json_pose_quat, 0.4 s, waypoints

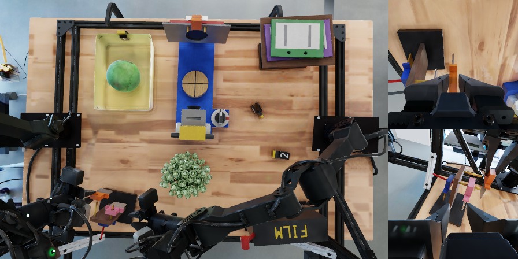R -253 174 132, -5 88 -48, 97 16 19, 24. L -188 296 140, 1 -31 -95, 98 -16 7, 12. Camera -14 -5 737, 3 2 -100, 2 -100 -2
{"right": {"position": [-0.253, 0.174, 0.132], "rotation": [0.329, -0.520, -0.685, -0.390], "gripper": 0.024}, "left": {"position": [-0.188, 0.296, 0.140], "rotation": [0.125, 0.757, 0.634, -0.096], "gripper": 0.012}}

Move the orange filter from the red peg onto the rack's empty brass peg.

{"left": {"position": [-0.188, 0.296, 0.135], "rotation": [0.127, 0.755, 0.636, -0.095], "gripper": 0.000}}
